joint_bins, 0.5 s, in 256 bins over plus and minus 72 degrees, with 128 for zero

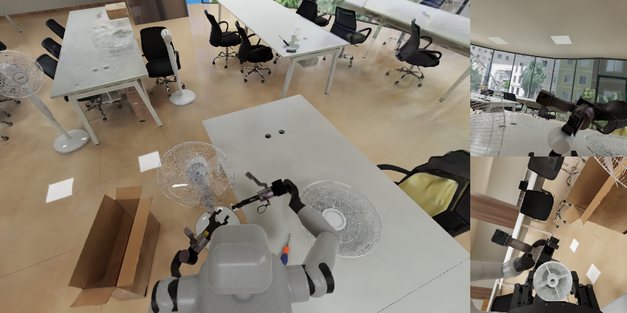R joints 44 35 -52 -73 72 63 59, 395 -8 186, -23 95 -19, 39 -9 -92, 50. L joints 23 25 15 -105 -35 -22 -33, 363 60 177, 66 -70 26, -75 -63 18, 51. Camera -107 5 1189, 65 -3 -76, -9 -100 -3

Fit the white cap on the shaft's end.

133 128 121 131 141 126 122 137 126 128 129 131 126 126 123 172
